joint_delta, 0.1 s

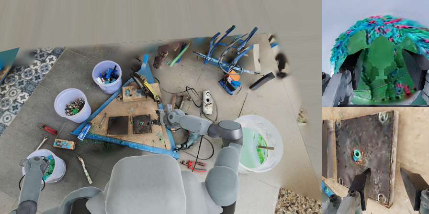R joints -14 64 -66 63 117 -23 8, 474 15 26, 16 55 -82, 8 -84 -54, 42. L joints 82 -31 -26 -66 -118 19 -40, 249 703 30, 11 29 -95, 94 -35 0, 50. Camera 25 -37 1443, 37 -2 -93, -9 -100 -2

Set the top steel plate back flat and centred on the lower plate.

R500500500500500500500499 L523509483479487496491502
